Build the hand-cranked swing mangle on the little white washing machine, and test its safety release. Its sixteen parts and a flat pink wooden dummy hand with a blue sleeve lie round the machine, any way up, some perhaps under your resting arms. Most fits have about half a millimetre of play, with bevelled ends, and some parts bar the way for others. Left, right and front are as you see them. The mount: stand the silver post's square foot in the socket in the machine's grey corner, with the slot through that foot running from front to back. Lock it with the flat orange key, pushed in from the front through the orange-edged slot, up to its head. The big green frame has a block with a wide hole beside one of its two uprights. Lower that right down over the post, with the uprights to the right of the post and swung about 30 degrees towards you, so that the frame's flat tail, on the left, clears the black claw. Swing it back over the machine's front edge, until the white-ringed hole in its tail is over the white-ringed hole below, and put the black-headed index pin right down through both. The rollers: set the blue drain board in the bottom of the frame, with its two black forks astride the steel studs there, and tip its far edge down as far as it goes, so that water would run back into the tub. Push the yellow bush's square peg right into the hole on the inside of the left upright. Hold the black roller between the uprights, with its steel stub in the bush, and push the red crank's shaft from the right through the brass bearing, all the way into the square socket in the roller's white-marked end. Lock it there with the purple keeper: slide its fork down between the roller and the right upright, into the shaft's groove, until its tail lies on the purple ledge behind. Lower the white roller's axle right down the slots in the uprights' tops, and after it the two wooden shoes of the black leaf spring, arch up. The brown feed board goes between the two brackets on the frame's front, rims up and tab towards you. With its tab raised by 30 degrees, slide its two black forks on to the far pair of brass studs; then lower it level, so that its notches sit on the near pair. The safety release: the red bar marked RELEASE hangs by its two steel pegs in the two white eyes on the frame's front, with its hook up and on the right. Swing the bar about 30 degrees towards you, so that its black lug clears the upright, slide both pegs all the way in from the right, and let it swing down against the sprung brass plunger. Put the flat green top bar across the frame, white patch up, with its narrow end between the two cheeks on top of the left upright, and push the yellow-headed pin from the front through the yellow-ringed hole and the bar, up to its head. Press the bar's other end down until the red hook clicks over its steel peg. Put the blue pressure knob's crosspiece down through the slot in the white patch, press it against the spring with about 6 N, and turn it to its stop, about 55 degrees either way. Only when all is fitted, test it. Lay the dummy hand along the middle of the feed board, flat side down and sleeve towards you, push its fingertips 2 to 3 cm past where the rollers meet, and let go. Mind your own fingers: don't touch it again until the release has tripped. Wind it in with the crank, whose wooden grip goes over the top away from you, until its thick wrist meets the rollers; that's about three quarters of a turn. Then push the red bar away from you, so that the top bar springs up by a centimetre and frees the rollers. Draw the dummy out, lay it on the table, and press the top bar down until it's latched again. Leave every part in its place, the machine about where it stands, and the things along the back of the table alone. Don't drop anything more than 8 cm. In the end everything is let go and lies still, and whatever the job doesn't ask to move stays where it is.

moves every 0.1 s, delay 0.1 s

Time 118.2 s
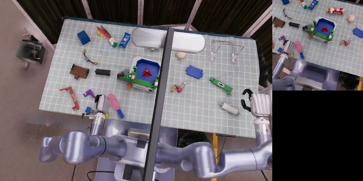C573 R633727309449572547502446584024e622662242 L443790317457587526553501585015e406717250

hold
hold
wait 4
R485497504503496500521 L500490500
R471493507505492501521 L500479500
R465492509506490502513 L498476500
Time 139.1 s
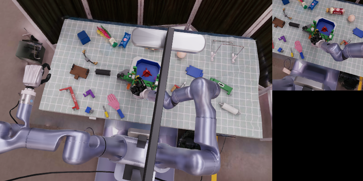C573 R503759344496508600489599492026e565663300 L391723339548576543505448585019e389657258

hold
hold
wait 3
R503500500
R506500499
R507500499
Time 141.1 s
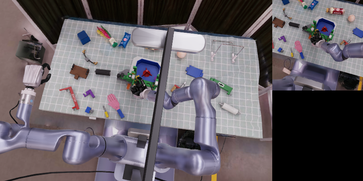C573 R503759344496508600490599492026e565663300 L391723339548576543505448585019e389657258

R495501500
R495501500
R495501501
R497501500
hold
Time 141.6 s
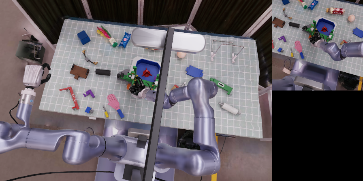C573 R501759345496508600490599492026e563663300 L391723339548576543505448585019e389657258

R500500500
hold
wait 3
R500500500500500500514
R500500500500500500514
R500500500500500500509
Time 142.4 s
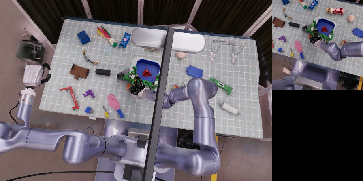C573 R501759345496508600490599492027e562662300 L391723339548576543505448585019e389657258

hold
hold
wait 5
R500499489
R501499478
R500498468
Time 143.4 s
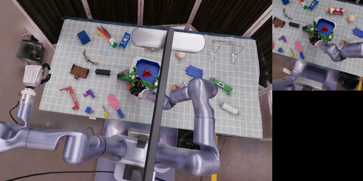C573 R501759342496507600490599492028e563663300 L391723339548576543505448585019e389657258

R502498465
R501499475
R501480482500499499540
R501460483500500499540
R503447483501496497534
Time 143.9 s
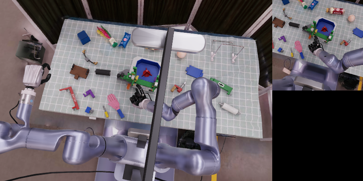C573 R502753329496509600491599491054e565659298 L391723339548576543505448585019e389657258

R507444485501493494520
R513451488501490490510
R517458490501488488500
R521469493501489488500
R520475496501490489500e502467461
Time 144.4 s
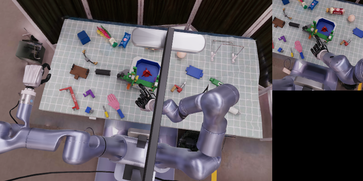C573 R508732320478510597510599492078e563628282 L391723339548576543505448585019e389657258

R522483498500490488500
R527488497498490486500e537497490
R532492497498490485500e534500492
R531495500499491487500
R528497502500489487500
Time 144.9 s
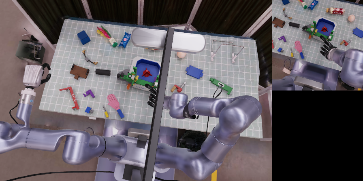C573 R518725319458517589535594499078e571620272 L391723339548576543505448585019e389657258

R528498502499489487500
R529499503499489487500
R529500504500489487500
R529502505500488486500
R529502505500488486500
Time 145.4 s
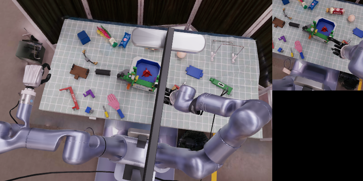C573 R533724320442530576557581511078e577621270 L391723339548576543505448585019e389657258

R530503506500488486500
R530504507500488486500
R531504509500488486500
R530505508500488486500
R530506510500488486500
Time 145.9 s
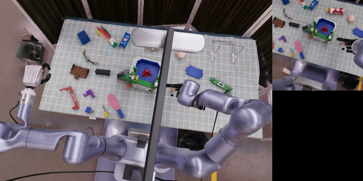C573 R546726323435544562570567526078e578621270 L391723339548576543505448585019e389657258

R529507510499487486500
R530508511499488486500
R530508511500488486500
R529509512500487486500
R529510513500487486500
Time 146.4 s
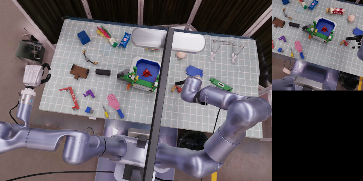C573 R561729329435560546576548544078e578624274 L391723339548576543505448585019e389657258

R528511515499487487500
R527511515499487486500
R526512517500487486500
R526514516499486486500
R526516517499487487500
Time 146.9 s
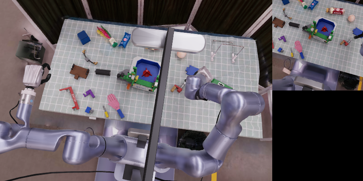C573 R574734338443576531572529563078e577628279 L391723339548576543505448585019e389657258

R525517519500487487500
R524519519499487486500
R523521519499487486500
R514515511499492492500
R513517511499492493500
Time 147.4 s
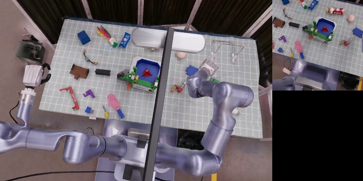C573 R586742348456588519561514578078e576637287 L391723339548576543505448585019e389657258

R516521517500490490500
R515521514499492491500
R512524513499493492500
R512527516500492492500
R513532516499492492500
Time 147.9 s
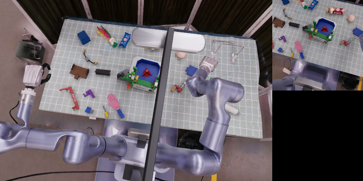C573 R592751356467593514550505587078e575648293 L391723339548576543505448585019e389657258

R509521509499496495500
R505523508499497497500
R506529512500496496500
R507534510499496496500
R504525506499498497500
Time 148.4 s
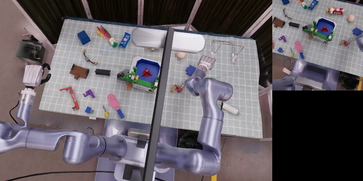C573 R597766364475596511542501591078e574663298 L391723339548576543505448585020e389657258

R502520505
R501519505
R502519502
R502516502499499500500
R502513501
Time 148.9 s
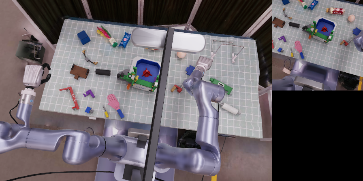C573 R597773367476597510541501591078e573672299 L391723339548576543505448585020e389657258

R501510501
R501509501
R501508501
R501508500
R501508500
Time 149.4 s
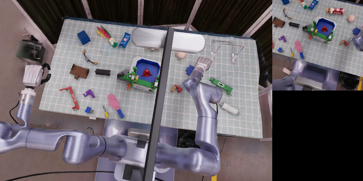C573 R598778368476597510540501592078e572677299 L391723339548576543505448585020e389657258

R501507500
R501504499
R501502498
R501501498
hold
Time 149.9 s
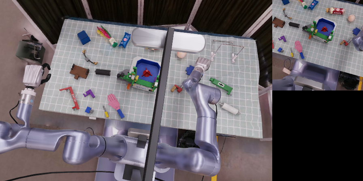C573 R598779368476597509540501592079e572679299 L391723339548576543505448585020e389657258

hold
hold
R499509500
R498516501
R496517500500500499500
R496514500
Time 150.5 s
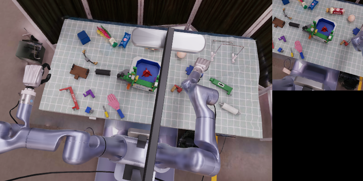C573 R597783369476597510540501591079e571683299 L391723339548576543505448585020e389657258

R497512500
R498511499
R498510499
R498507500
R498506500
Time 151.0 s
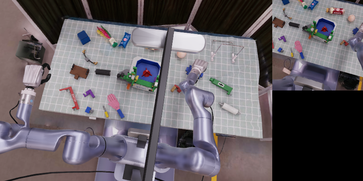C573 R596788369477597510540500591079e569689298 L391723339548576543505448585020e389657258

R498507500
R498508499
R499506499
R499503499
hold
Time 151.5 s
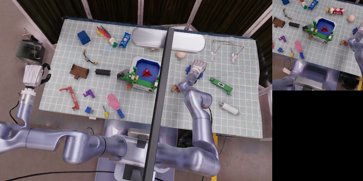C573 R596790369477597510540500591079e568692297 L391723339548576543505448585020e389657258

R500502499500500500461
R500501499500500500461
R500501499500500500485
R500501499499500500485
R500501499499500500485
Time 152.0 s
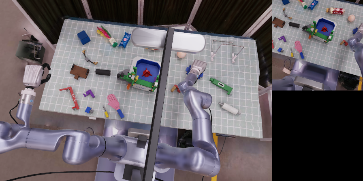C573 R596790369477597510540500591065e568692297 L391723339548576543505448585020e389657258

hold
hold
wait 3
R499487500
R500472500
R498454498
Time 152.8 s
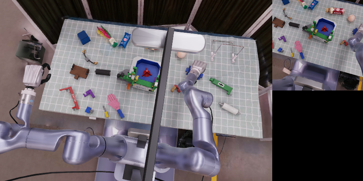C573 R595788368476597508540502591065e568687298 L391723339548576543505448585020e389657258

R494444493
R486443486
R483444483
R479448481
R477449481e482450489
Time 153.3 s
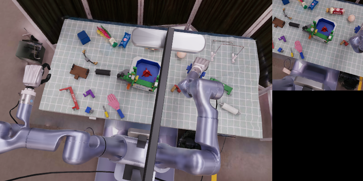C573 R589763360477597508540502591065e567661299 L391723339548576543505448585020e389657258

R474450479e481451485
R474450479501499500490
R473453478500498500490
R471453478500498501490
R467456478499498501490
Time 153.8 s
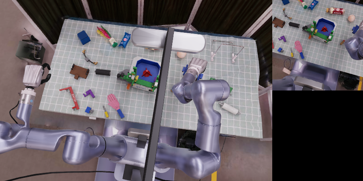C573 R574738346476597506539504592065e559636288 L391723339548576543505448585020e389657258

R466457478e484463467
R462461477500498502490e483469467
R460464476499498502490
R463474480499498502490
R466482484
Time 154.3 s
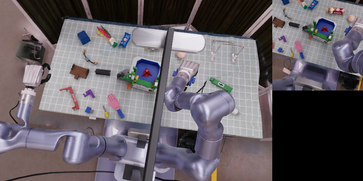C573 R558722334474597502536508593065e553622275 L391723339548576543505448585020e389657258

R470486484499499501490
R480490491
R479496492500499501490
R473500489499499500490
R466502486499498501490
